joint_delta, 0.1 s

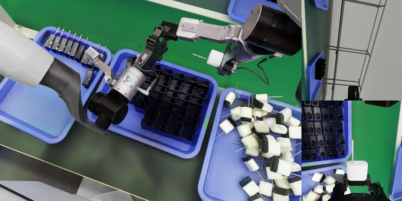R joints 114 47 -112 -94 29 41 58, 513 -201 238, 33 10 -94, 94 -3 33, 37. L joints -94 13 128 -105 113 -41 -79, 529 -31 256, 97 -26 6, -1 19 98, 23. Camera 156 -113 763, 33 11 -94, 32 -95 0

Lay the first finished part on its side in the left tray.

R497491506507507517495463 L541506482524549465498477
